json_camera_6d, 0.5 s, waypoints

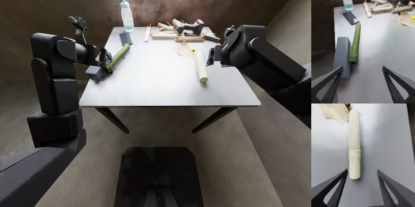R 297 -194 466, 6 9 99, 99 11 -7, 72. L -248 -203 417, 19 -28 94, 97 22 -13, 99. Base. Camera 396, 0 -50 -86
{"right": {"position": [0.297, -0.194, 0.466], "rotation": [0.112, -0.990, 0.086, 0.992, 0.106, -0.066], "gripper": 0.072}, "left": {"position": [-0.248, -0.203, 0.417], "rotation": [0.170, -0.934, -0.313, 0.968, 0.219, -0.127], "gripper": 0.099}, "base": [0.000, 0.000, 0.000]}

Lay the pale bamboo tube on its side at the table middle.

{"right": {"position": [0.297, -0.194, 0.466], "rotation": [0.113, -0.990, 0.085, 0.992, 0.107, -0.066], "gripper": 0.072}, "left": {"position": [-0.248, -0.202, 0.418], "rotation": [0.170, -0.934, -0.313, 0.968, 0.219, -0.127], "gripper": 0.099}, "base": [0.023, 0.009, 0.000]}
